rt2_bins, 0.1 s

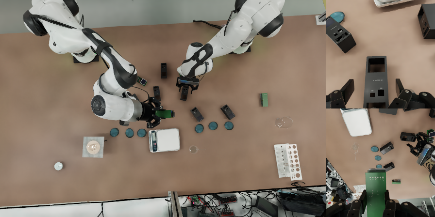R 498 -32 496, 6 61 -79, -100 10 0, 35. L 320 133 45, 57 -14 -81, -26 -97 -1, 74. Camera 584 -39 1525, -11 1 -99, 7 100 0

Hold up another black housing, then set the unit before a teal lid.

0 128 128 128 128 128 128 255 129 127 127 128 128 128 41
